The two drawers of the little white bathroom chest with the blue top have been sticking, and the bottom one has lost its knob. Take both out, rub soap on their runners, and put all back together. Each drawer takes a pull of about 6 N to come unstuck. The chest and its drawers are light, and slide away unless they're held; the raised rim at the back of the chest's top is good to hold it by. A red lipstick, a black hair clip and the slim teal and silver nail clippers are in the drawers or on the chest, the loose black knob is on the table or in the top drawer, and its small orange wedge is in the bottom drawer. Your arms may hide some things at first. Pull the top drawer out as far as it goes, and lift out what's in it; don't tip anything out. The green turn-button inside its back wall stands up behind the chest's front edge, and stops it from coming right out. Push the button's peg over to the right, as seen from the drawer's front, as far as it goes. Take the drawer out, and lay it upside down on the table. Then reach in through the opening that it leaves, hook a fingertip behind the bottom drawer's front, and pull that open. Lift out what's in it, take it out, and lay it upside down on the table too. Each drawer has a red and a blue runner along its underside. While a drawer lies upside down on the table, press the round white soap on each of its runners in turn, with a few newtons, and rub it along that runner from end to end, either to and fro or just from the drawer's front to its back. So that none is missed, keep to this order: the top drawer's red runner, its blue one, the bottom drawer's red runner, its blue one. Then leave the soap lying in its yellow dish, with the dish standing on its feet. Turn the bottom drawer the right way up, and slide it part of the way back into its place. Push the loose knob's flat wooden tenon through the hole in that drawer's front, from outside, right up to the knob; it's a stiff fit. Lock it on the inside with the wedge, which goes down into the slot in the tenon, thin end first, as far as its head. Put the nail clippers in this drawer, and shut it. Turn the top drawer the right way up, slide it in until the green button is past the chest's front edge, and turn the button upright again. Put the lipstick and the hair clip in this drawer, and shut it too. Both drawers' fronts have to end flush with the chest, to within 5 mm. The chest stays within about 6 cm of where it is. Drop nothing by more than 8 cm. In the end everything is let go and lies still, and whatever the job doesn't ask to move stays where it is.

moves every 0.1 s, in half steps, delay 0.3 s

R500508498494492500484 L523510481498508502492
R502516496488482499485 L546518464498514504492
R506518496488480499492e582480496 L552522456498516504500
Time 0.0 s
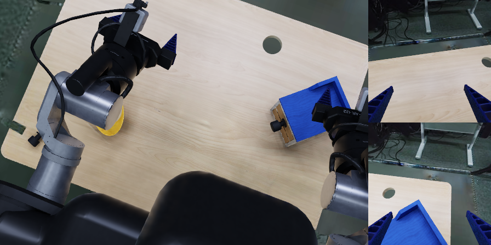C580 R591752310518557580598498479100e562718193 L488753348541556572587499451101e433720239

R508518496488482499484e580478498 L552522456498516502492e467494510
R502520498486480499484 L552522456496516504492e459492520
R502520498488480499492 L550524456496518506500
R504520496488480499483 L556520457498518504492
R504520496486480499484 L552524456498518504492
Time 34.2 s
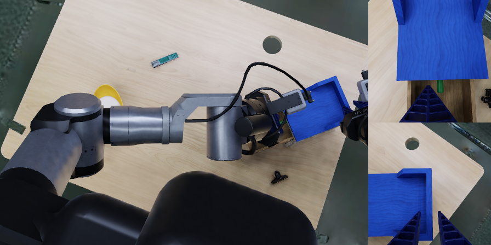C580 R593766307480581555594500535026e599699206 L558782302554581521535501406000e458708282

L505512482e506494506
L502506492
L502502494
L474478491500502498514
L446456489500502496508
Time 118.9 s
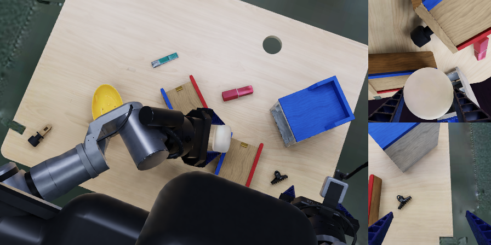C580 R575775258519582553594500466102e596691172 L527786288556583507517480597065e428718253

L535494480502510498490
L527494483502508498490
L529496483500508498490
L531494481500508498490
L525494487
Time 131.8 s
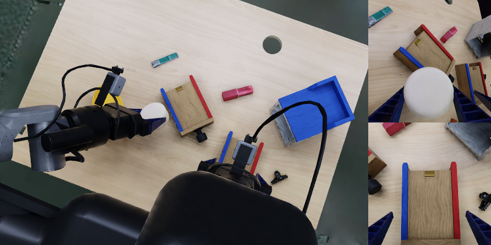C580 R534791275518587547594500465102e565718198 L483782305571563530569446451065e392688266

Re510498510 L456502508524528505490
Re512498511 L456500508524526503490
L453500510524526505490
L451502510524526505490
L453500510524526505490
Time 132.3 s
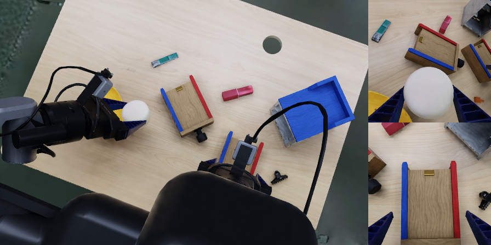C580 R534791275518587547594500465102e566718199 L474781305576560524555460427065e390684267

L454502508524526505490
L453500510524528505490
L455502510522524505490
L463500510518520503490
L472500507514516503490
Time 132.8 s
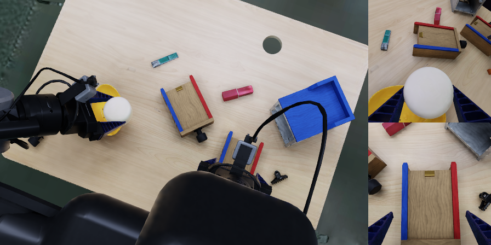C580 R534791275518587547594500465102e567718199 L463781306580558517534480408065e389682266

L484502507508508502490
Re508498510 L488498507506506500490
Re510498510 L488498505508508500490
L484500505510510502490
L484500503510510502490
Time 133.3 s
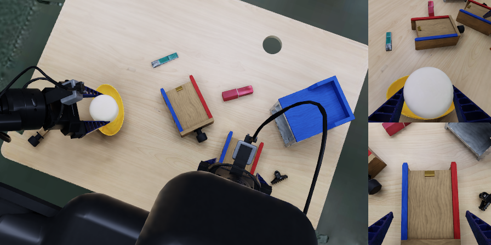C580 R534791275518587547593500464102e567718199 L457781308581557513521493402065e389682267

L484500505508508502490
L488500505506508500490
L492500506
L498500504
hold
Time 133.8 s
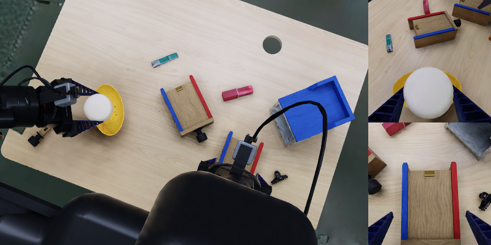C580 R534791275518587547594500465102e568718200 L454781308581557510513499401065e389682267

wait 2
R504518510 L518522507
R509536518 L538544510500498500490
R507524514 L528532505
R507524516 L504522502
R505536526 L496526504
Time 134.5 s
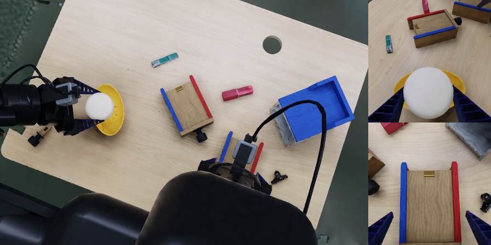C580 R535796276518587546594499465102e568718202 L458786309582557510513500401065e392686268

R507528518 L500530500
R504512508 L498528500
R498504506500500500460 L496518500500500502514
R498500504500500500460 L498506500500500502513
R500498504502500502460 L498500502500500500510
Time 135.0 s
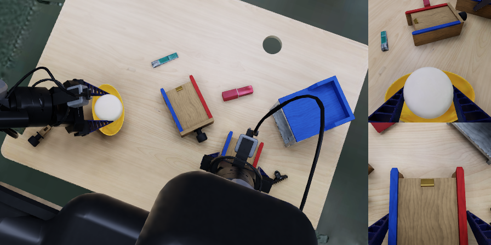C580 R536802279518587546594499465096e567718204 L459792309581557511513500401065e396692268

R500498504502500502460
R500498502500500500460 L496502502
R498498502500500500460
hold
R498470504 L488478497
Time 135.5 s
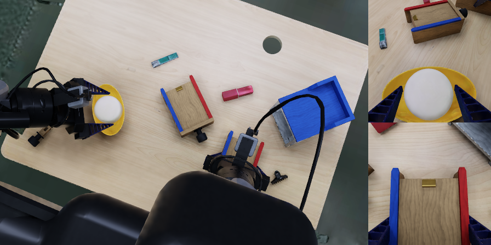C580 R536802280518587546594499465088e567718205 L459792309581557511513500401076e396692268

R498442504 L478456497
R491448514501500518490 L472448497
R487466517498498532490 L476448495
R495470524498498534490 L502462490486492493500
R491468528498498536490 L531476485473486489500
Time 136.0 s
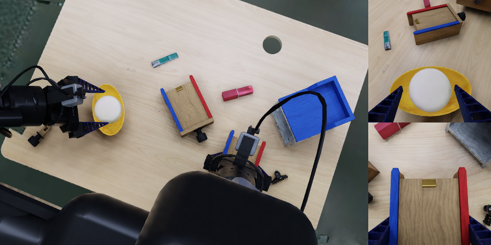C580 R535795279513588545594504465088e570717204 L455785309581557511513500401076e393688268

R493468528498498536490 L543482480469486484506
R495468528498498536490 L541482486471486485506
R495470526498498534490 L541484484469484484506
R497472526498498534490 L543482484469484484500
R497472526500500534490 L543482484469486484505
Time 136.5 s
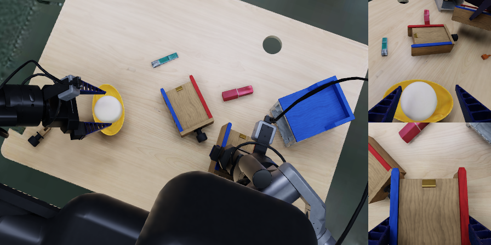C580 R531787284478589540587537467088e583712205 L462778306586550509524474407082e390684268

R499472528500502534490 L541482484469486484500
R497472524502502534490 L541482484469484484505
R499472526504504534490 L543482482469484484500
R497472524504506534490 L543482482469486484505
R499472526504508532490 L541482484469486484500
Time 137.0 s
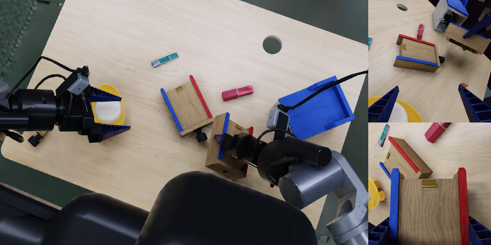C580 R528780288451578539572561468088e590707206 L472773303591541509531447421089e392686269

R497474526506510532490 L541480486469484484500
R495476524508512534490 L541482484469484484500
R495474522508514534490 L541484480469484484500
R495474520508516532490 L541484482469484484500
R493474520511516531490 L539484482469484484505
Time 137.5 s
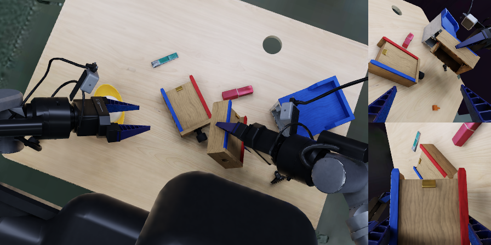C580 R526772294431556546547583469088e589708205 L483768300595530512531423445093e393689267

R493476520511516531490 L539484482469484486505
R495476520511518531490 L539484482467486486500
R495474520511518531490 L541482482467486484500
R495474520510518533490 L541484482469484484500
R495474520510518533490 L541484482469484484500
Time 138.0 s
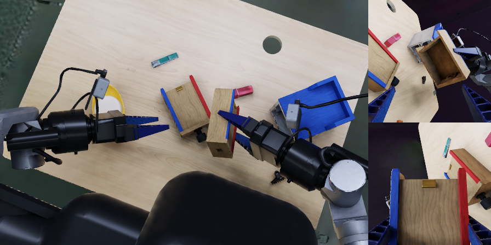C580 R523764300426527562513596475088e578714202 L495763296596520520525406477098e395693263

R499490512505510518490 L535484486471486487500
R502500504 L529486487477488489500
R504498502 L525488489481490489500
R502496502 L514494495488494493500
R502496502e512496499 L510496496490494496500
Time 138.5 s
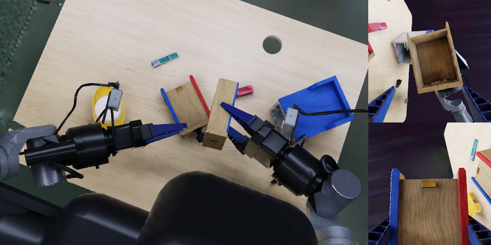C580 R522761303428511569495598479088e570717202 L503759292595515527515401502098e397697260

R502498502e512496499 L510496496488494495500
L512494493488496495500
L512496495490494496500
L512496495490494496500
L512496495488496495500
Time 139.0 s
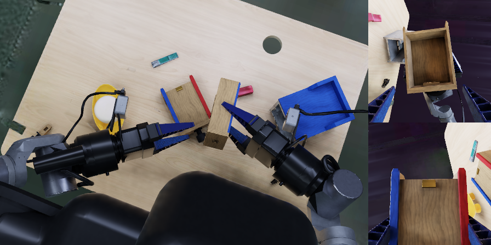C580 R522760303428510569495598480088e571717202 L507757291594513531509401513098e398700256

L506496496492496498500
L502498498
hold
hold
hold
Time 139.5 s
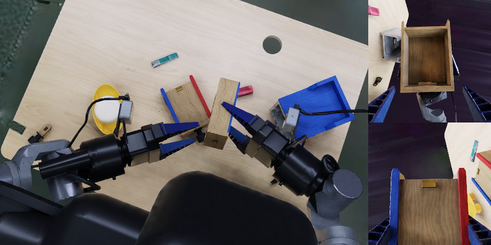C580 R522760303428510569495598480088e571717202 L509756290593512533506402520098e399701255

hold
L504504502500502498500
L506508504
L529510511
L555510519
L555506519
L543508514
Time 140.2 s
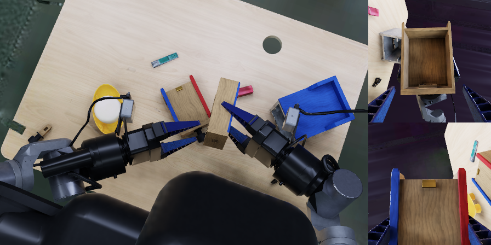C580 R522760303429510569495598480088e571717202 L512757292594512533505402520098e401703256

L526506507
L512502505
L502504502498502500460
L502504500498502500460
L500502500500500500460
